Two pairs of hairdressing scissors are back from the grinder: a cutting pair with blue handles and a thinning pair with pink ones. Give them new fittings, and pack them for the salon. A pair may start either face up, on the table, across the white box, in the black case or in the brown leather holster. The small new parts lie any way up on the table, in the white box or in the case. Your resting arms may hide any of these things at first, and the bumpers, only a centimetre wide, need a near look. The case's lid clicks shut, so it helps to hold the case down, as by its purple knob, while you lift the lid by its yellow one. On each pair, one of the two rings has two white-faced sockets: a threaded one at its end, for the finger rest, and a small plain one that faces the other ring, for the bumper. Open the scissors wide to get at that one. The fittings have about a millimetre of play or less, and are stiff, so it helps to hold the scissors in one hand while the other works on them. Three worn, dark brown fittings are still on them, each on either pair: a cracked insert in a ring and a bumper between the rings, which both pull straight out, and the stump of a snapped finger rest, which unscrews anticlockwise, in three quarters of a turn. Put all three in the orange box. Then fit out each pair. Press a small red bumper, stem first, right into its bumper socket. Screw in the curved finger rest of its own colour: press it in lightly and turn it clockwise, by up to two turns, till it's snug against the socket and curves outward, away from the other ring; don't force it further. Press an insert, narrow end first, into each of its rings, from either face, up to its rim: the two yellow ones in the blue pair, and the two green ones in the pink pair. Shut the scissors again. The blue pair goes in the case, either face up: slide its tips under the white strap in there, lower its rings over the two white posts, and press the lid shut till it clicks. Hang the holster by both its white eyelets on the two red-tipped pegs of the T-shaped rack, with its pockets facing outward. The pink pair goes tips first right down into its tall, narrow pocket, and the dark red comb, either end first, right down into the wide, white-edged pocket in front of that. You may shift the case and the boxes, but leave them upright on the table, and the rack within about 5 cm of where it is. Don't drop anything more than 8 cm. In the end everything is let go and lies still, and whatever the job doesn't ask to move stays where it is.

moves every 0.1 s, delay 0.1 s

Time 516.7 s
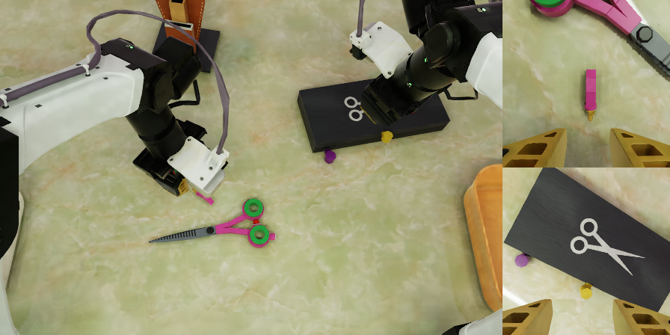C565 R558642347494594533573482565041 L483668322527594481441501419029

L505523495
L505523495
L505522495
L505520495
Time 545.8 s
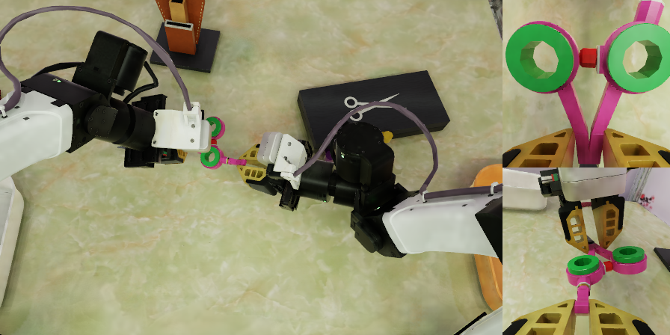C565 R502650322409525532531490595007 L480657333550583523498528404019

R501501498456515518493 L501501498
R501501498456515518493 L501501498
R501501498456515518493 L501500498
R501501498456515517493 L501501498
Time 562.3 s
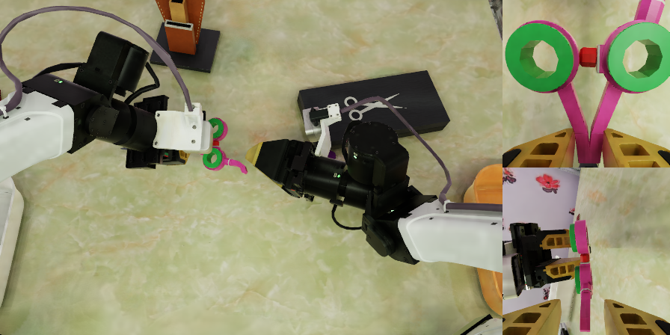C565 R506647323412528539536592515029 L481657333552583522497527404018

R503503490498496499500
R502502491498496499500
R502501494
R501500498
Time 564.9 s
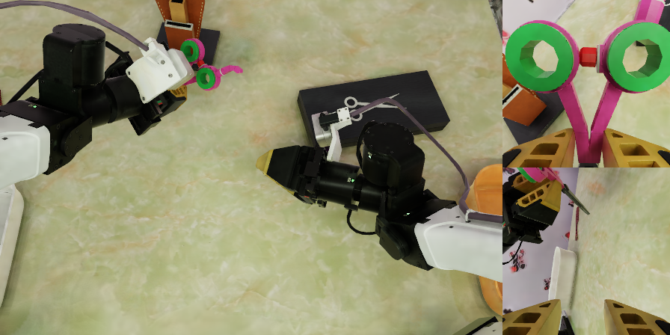C565 R510646319411530535536592515029 L478637357560544567559533426018

R500502499 L489418566527465461490
L486418569527463459490
L487409569530462457490
L487405559530466461490
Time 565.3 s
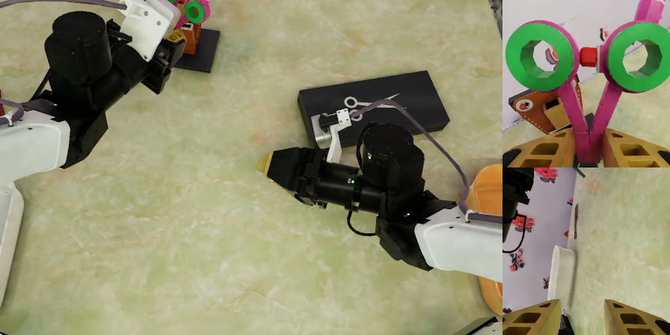C565 R510647319411530535537592515029 L476628372546521586584522450018

L484409546529470466490
L482429526523478475490
L485448514517485483490
L489465506513491488490
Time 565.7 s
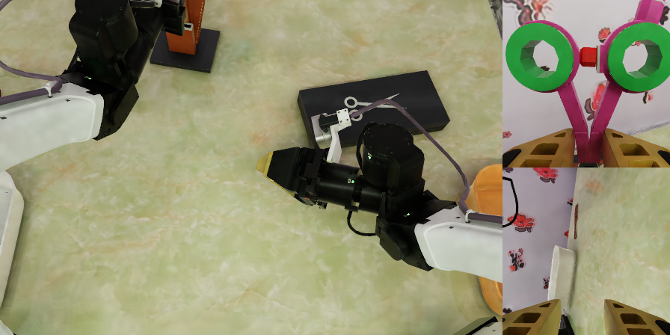C565 R510647319411530535537592515029 L475612385525496597597507476018

L493471505511494491490
L496471504511496493490
L497472503510497494490
L498473502510498494490
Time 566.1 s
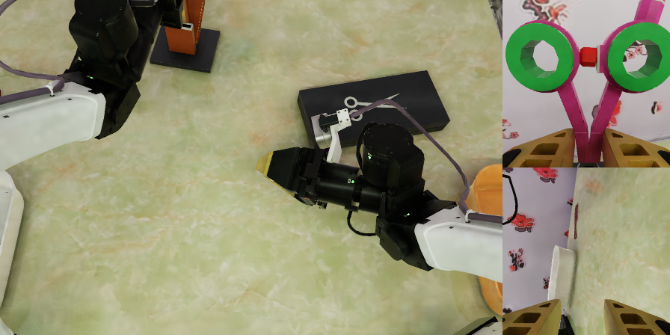C565 R510647319411530535537592515029 L473610387519492598598504481018

L499477501508499496490
L499485500506499497490
L500493500503500499490
hold
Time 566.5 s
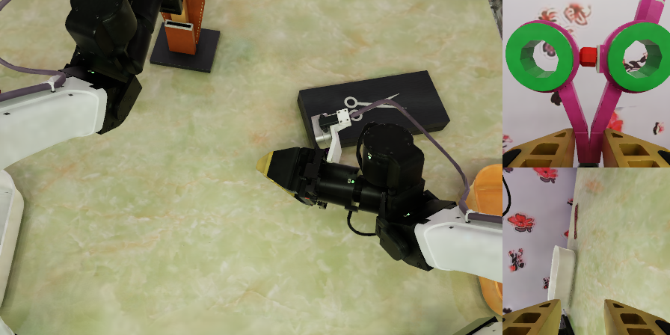C565 R510647319411530535537592515029 L472604387517485597598501483018

L501503500
L501503500
L500503500
L501503500
L500503500
L500503500
L500503500
L500503500
L500503500
L501504507
L502506514
L504506520
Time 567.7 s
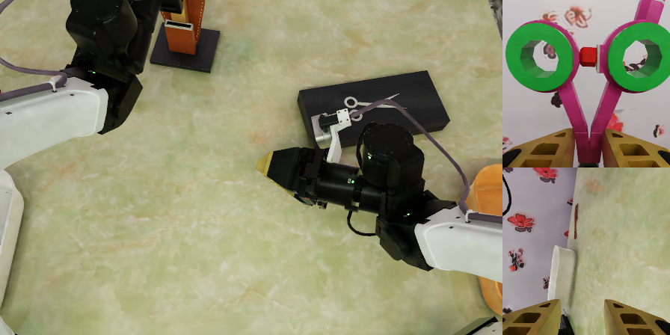C565 R510647319411530535537592515029 L473605388517484597599501483018

L504505523
L504503522
L503504521
L500508515
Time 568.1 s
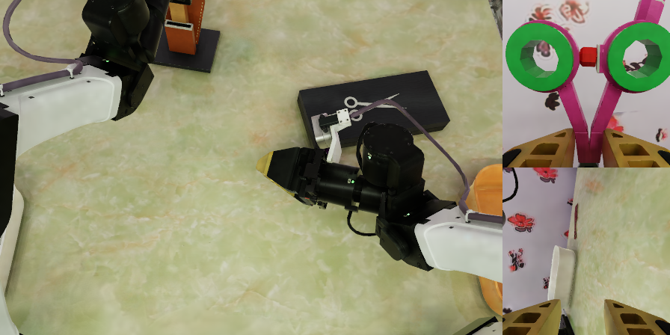C565 R510647319411530535537592515029 L476606395517483597599501483018

L498512510
L496514506
L496513504
L496512503
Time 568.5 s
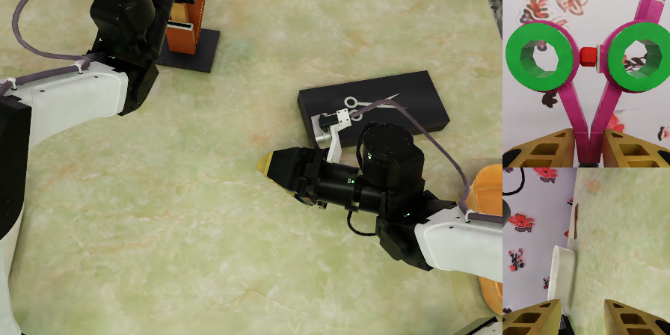C565 R510647319411530535537592515029 L476609396517484597598501483018

L496512502
L496509501
L495510500
L495511500
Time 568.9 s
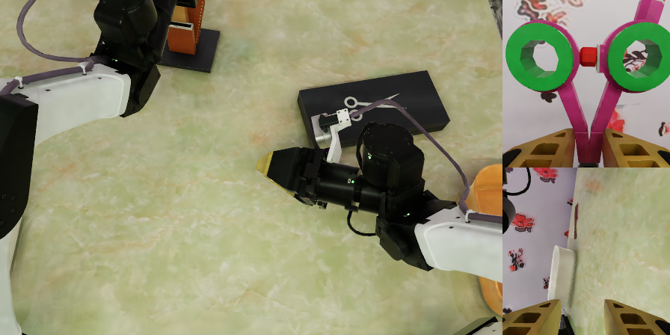C565 R510647319411530535537592515029 L476611397517485597598501483018

L495512500
L495515500
L495518500
L495518500
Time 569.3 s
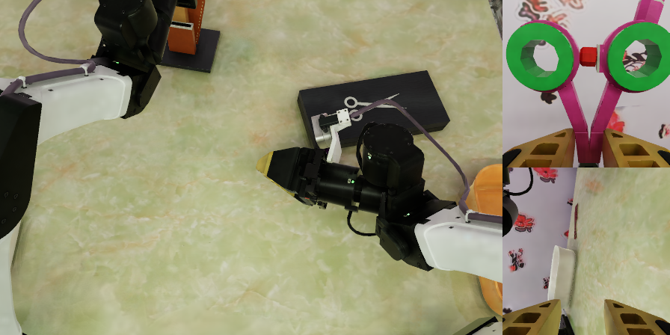C565 R510647319411530535537592515029 L476611397517483597598501483018

L496518500
L496515500
L496511499
L496510499
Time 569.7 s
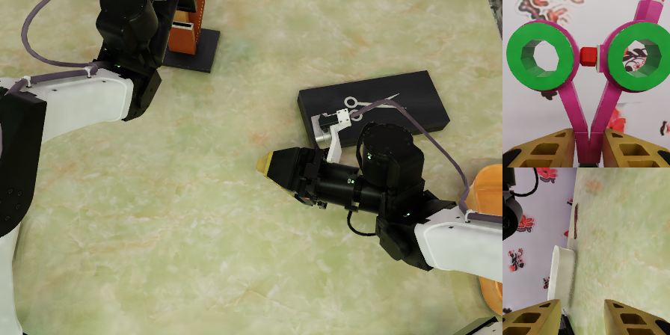C565 R510647319411530535537592515029 L476613397517483597599501483018

L496510499
L497508500
L497504500
hold
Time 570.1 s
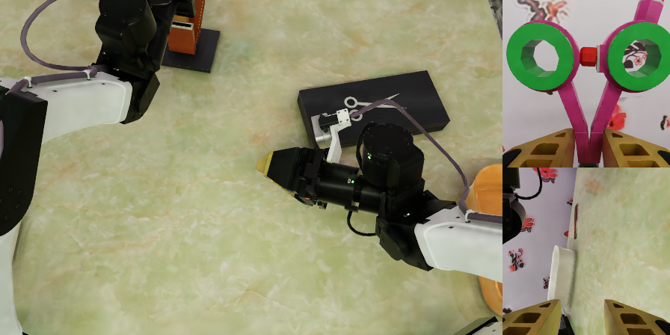C565 R510647319411530535537592515029 L475616397518485597598502482018

hold
hold
hold
hold
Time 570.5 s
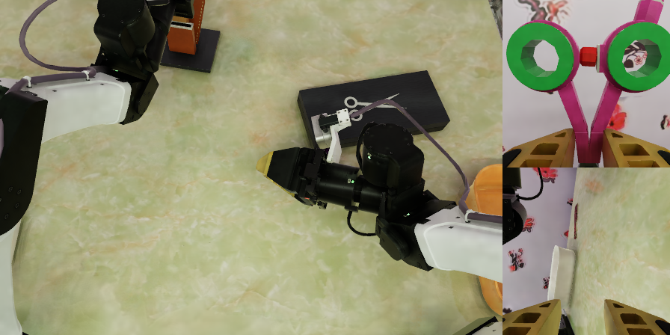C565 R510647319411530535537592515029 L475616397518485597598501482018

hold
L500511500
L500522500
L500532501
L500537501500500500490
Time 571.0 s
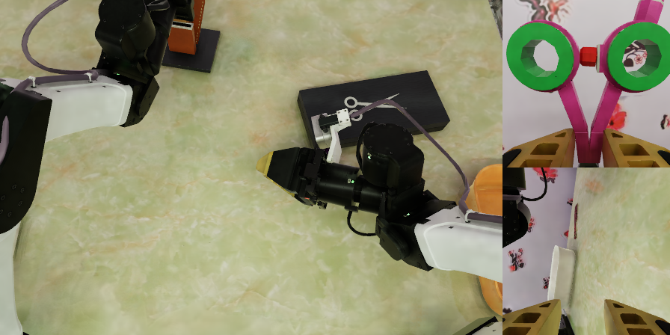C565 R510647319411530535537592515029 L475621397518484597598501482018

L500532500
L500523499
L501515498503500499490
L501505499504500498490
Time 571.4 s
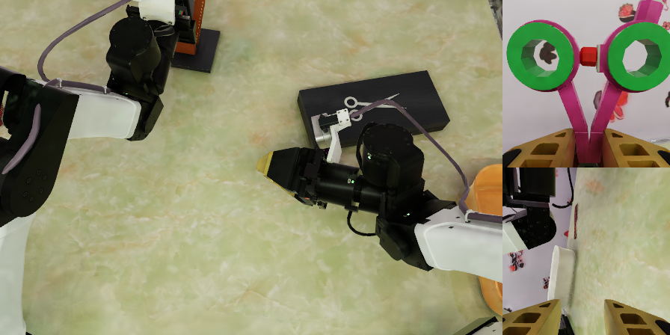C565 R510647319411530535537592515029 L475632397518486597598502482018

L501504499503500499490
L501505499
L501508499
L501510499
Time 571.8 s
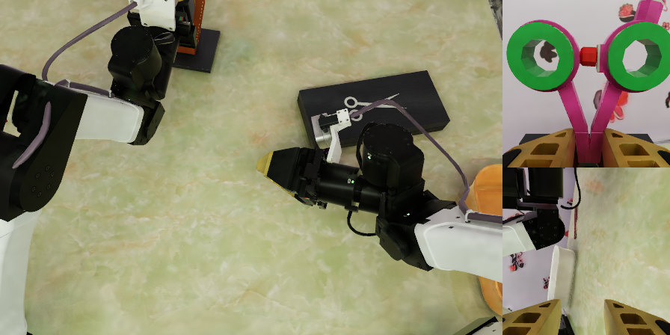C565 R510647319411530535537592515029 L475633397518483597598501482018

L501509500
L501508500
L501508500
L501509500
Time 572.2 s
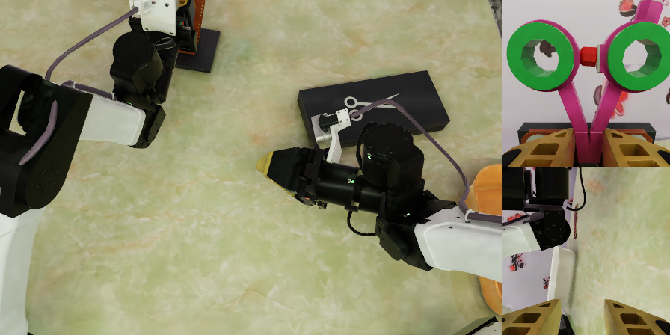C565 R510647319411530535537592515029 L475636397518484597598501482018

L501507500
L501504500
hold
hold
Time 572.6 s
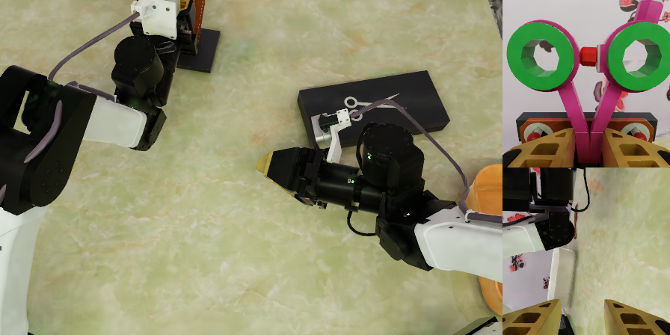C565 R510647319411530535537592515029 L475638397518484597598501482018

hold
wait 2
L501501500500500500514
L501501500500500500509
L501501500500500500508
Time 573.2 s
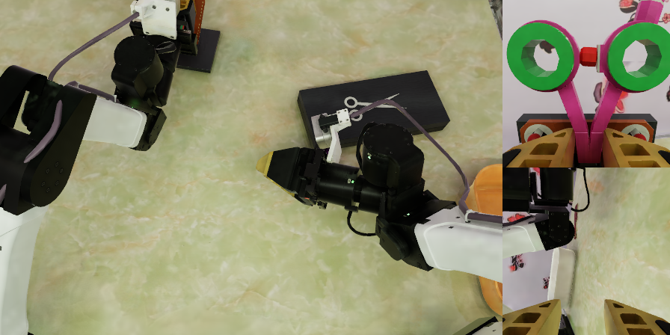C565 R510647319411530535537592514029 L474637397518483597598501482023

L501504500
L501506501
L501507501
L501506501
L500507493
L498507486
L496508475498500501505
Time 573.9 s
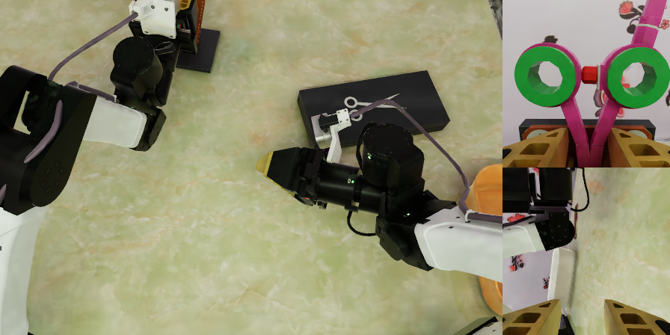C565 R510647319411530535537592514029 L474638396518483597598501482027

L493499470501500500505
L494485472504499498500
L497470475508499497509
L499461479510499496509
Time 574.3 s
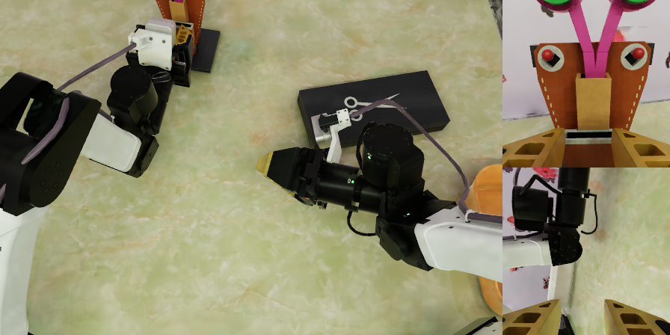C565 R510647319411530535537592514029 L472650388519493598598503482033

L498461481510499496505
L497466483509499496500
L496469485508498496500
L497471486507498497500
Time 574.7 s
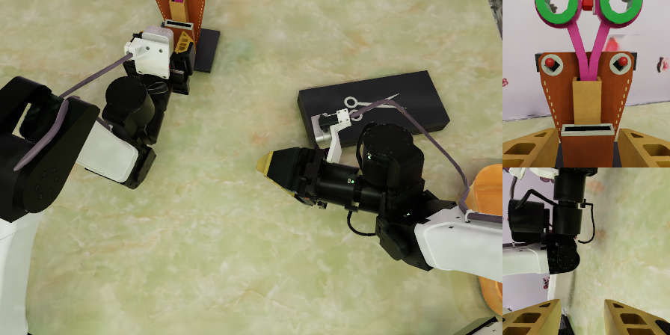C565 R510647319411530535537592514029 L472648383520490598598502480040

L497471487507498497500
L497470488507498497500
L497470489507498497500
L498471491507498497500
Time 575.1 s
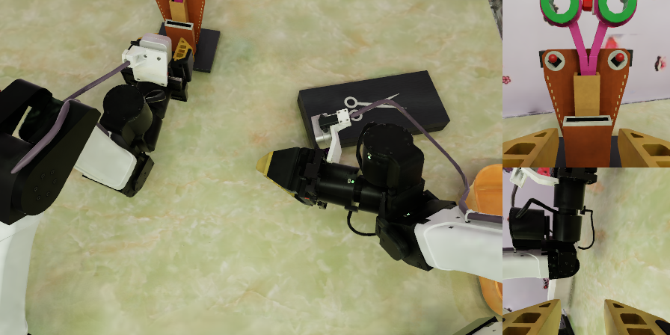C565 R510647319411530535537592514029 L471648380520490598598502480040

L498471494507498497500
L498471495507498497500
L498472496507498497500
L498473496506498497500
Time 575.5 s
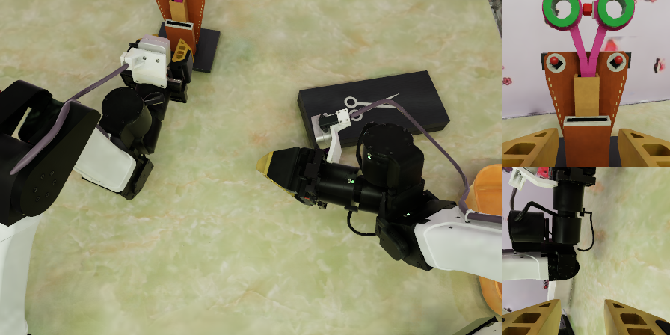C565 R510647319411530535537592514029 L471647379520489597598502481040

L498474496506498498500
L499477496505499498500
L499483498504499499500
L500493499
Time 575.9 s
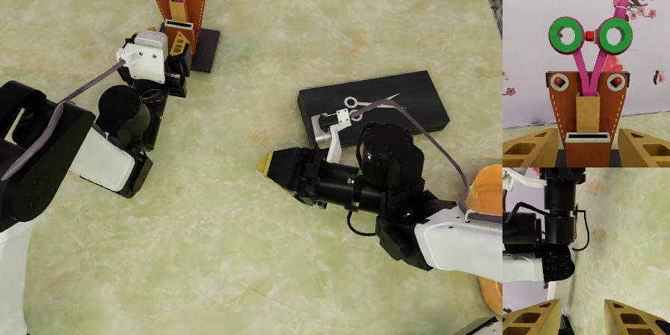C565 R510647319411530535537592514029 L471641378518483597598500482040

hold
L500502500
L500502500
L500502500
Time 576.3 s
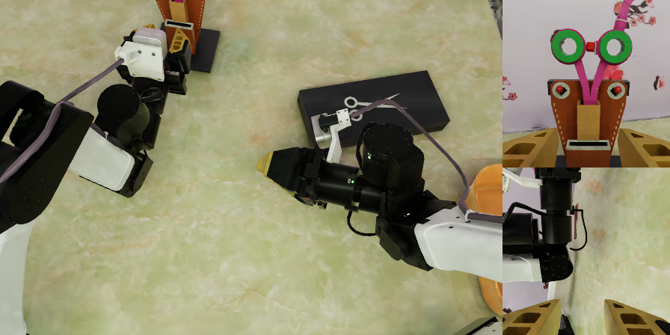C565 R510647319411530535537592514029 L471640378517483597598501482040

hold
hold
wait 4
L493504498495499499500
L485506496490498499500
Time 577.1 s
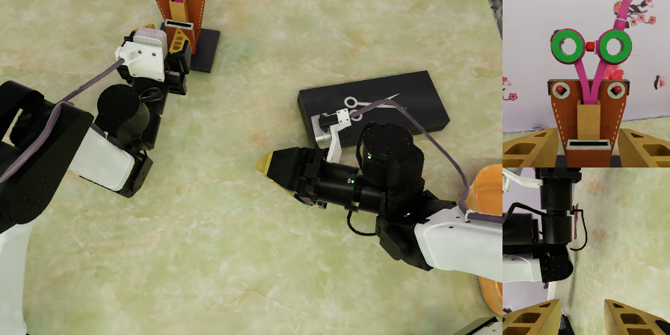C565 R510647319411530535537592515029 L471640378517483597598501482040

L473509494482496498500
L464510494476495496500
L457515496472493496500
L456526496469493496500
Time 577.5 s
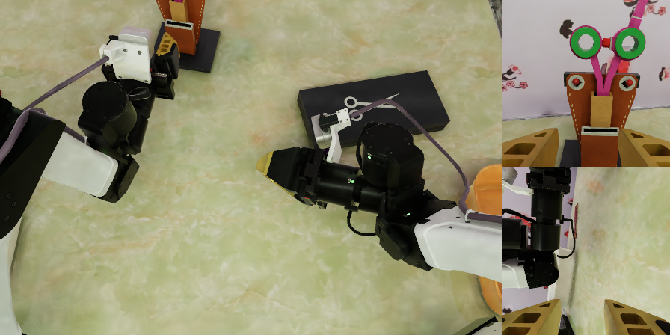C565 R510647319411530535537592515029 L462638375513495599599497487040

L460536494466494497500
L463542491464495497500
L465542488464496497505
L465540486465496496505
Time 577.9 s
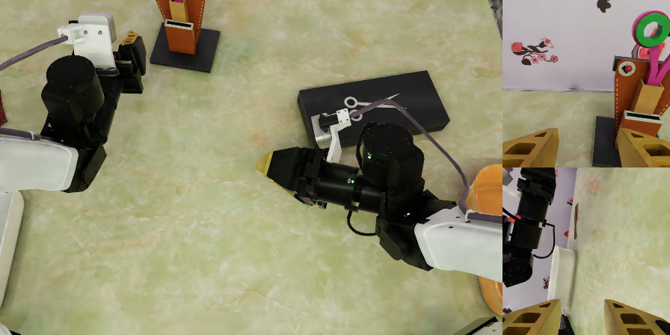C565 R510647319411530535537592515029 L450641373505519598600492496042

L466537485465496496500
L466533486466496495500
L467526487468496494500
L467522486468495494500
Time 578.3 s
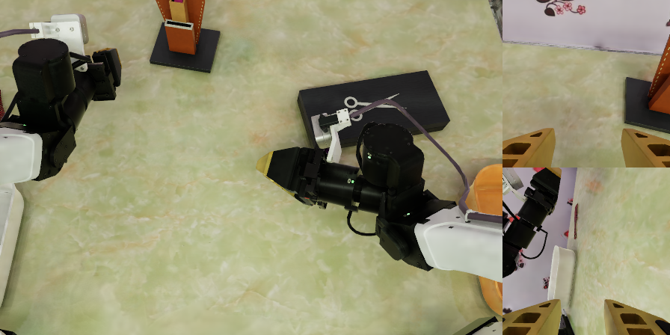C565 R510647319411530535537592515029 L439648370501542591599491503045

L466522483468495494500
L466522480467495494500
L464522477466495494505
L464522475465494493505
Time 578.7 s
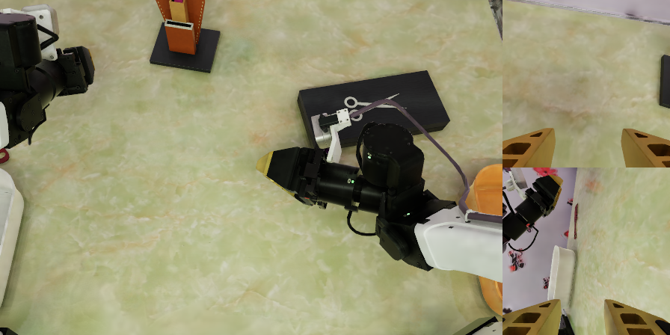C565 R510647319411530535537592515029 L427651369497563578599489512046

L464525474464494493500
L465533471461495493500
L465540467459495493500
L465540463458495493500
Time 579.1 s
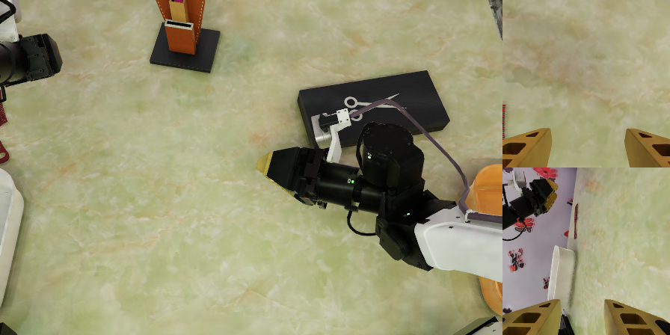C565 R510647319411530535537592515029 L413652368494581558596489524049

L466536461458495493500
L466532460459495492500
L467529459459495492500
L468528456459495491500
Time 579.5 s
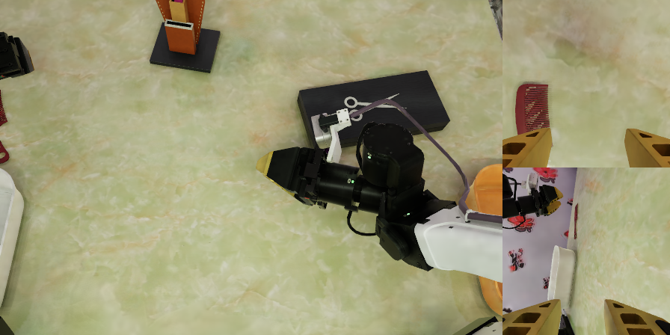C565 R510647319411530535537592515029 L399658365494594533594494533049

L476525456462496492505
L484522456465497492505
L495517458472498493500
L502512462478499494500
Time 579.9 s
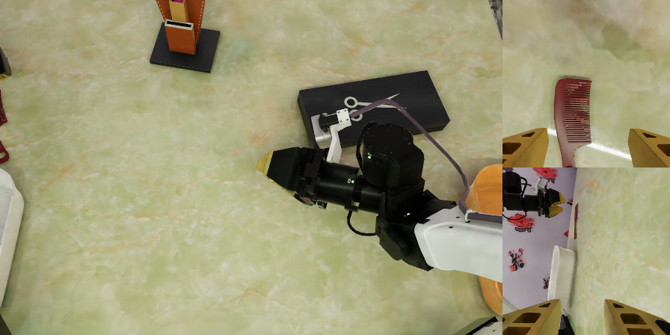C565 R510647319411530535537592515029 L391662363497599514593497538054

L504510465482499495500
L503509471485499496500
L502508475486499497500
L501508476487499497500
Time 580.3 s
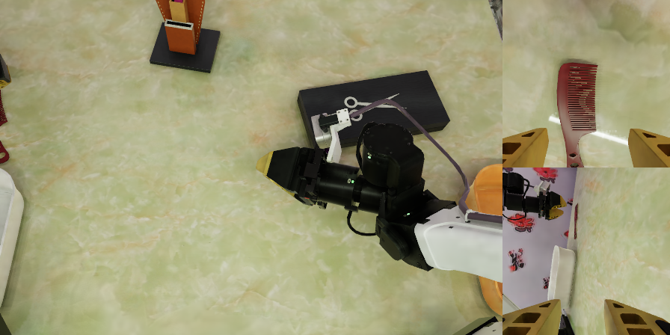C565 R510647319411530535537592515029 L391663360499600509593498538054

L501508477488499497500
L501506479490499497500
L502503483492500498500
L503501488494500498500
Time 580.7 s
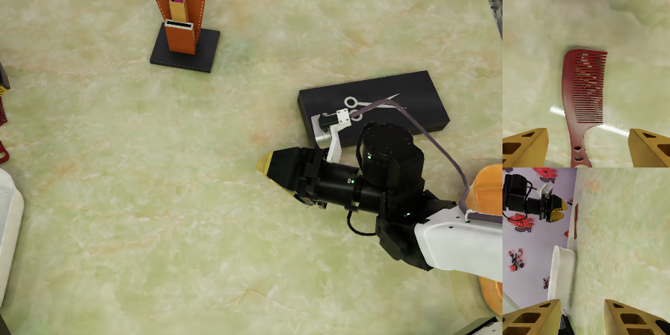C565 R510647319411530535537592515029 L391664357500600503592499539054

L503500492496500499500
L503500496
L502500498
hold
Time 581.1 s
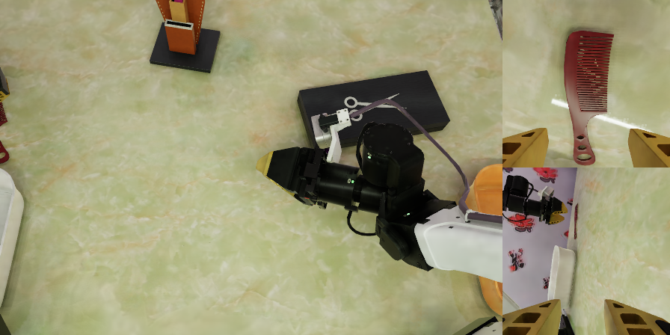C565 R510647319411530535537592515029 L391664354501600498592499539054

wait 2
L500509501
L500516502
L499522502
L499525502
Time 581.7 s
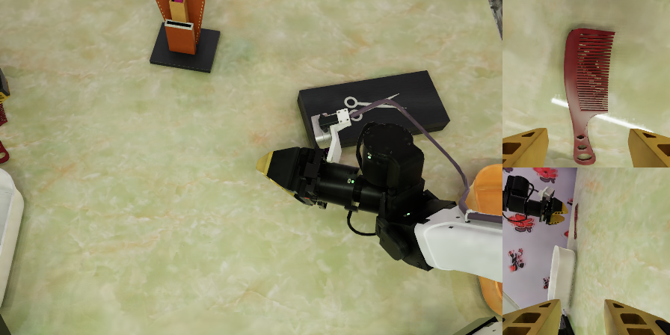C565 R510647319411530535537592515029 L391665354502600498592499539054

L499524503
L498518504
L498515505
L498514505
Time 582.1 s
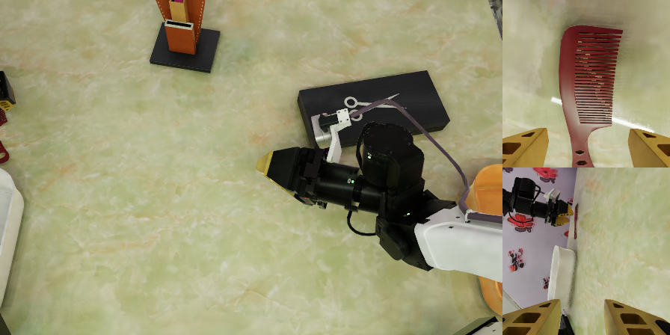C565 R510647319411530535537592515029 L392670353502600497592499539054

L499516504
L499518503
L499517502
L499513502
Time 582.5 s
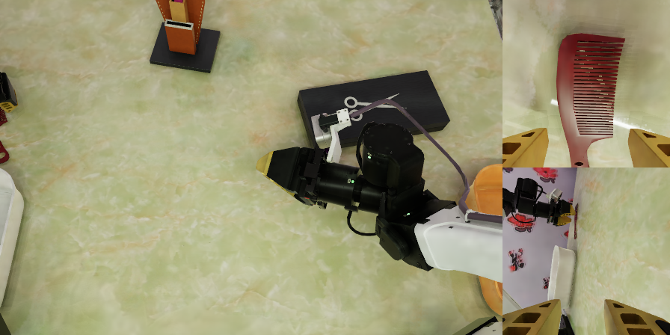C565 R510647319411530535537592515029 L391673354502600497592499539054

L499510502
L499508503
L499508502
L499508502
